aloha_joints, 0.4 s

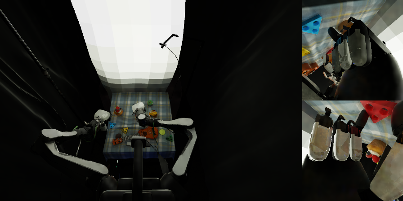R joints -21 -96 71 -81 -51 21, 473 19 22, -7 35 -93, -99 -11 3, 43, tips 41 108 71, 45 44 84, 26 79 3, 39 82 -12, 57 74 -22. L joints 56 -40 50 -29 -34 73, 402 250 45, -8 -36 -93, 98 -22 0, 56, tips 21 -113 82, 23 -35 89, 19 -76 14, 35 -76 4, 52 -75 -7. Camera -110 -32 1122, 55 -4 -83, -4 -100 2
[0.973, -0.702, 0.871, -0.508, -0.597, 1.271, 0.59, 0.021, -0.113, 0.082, 0.023, -0.035, 0.089, 0.019, -0.076, 0.014, 0.035, -0.076, 0.004, 0.052, -0.075, -0.007, -0.364, -1.669, 1.239, -1.414, -0.897, 0.364, 0.46, 0.041, 0.108, 0.071, 0.045, 0.044, 0.084, 0.026, 0.079, 0.003, 0.039, 0.082, -0.012, 0.057, 0.074, -0.022]

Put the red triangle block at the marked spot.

[0.973, -0.702, 0.871, -0.508, -0.597, 1.271, 0.56, 0.021, -0.113, 0.082, 0.022, -0.035, 0.089, 0.019, -0.076, 0.014, 0.035, -0.076, 0.004, 0.052, -0.075, -0.007, -0.280, -1.860, 1.517, -1.335, -1.039, 0.354, 0.26, 0.041, 0.108, 0.071, 0.045, 0.044, 0.084, 0.026, 0.079, 0.003, 0.039, 0.082, -0.012, 0.057, 0.074, -0.022]
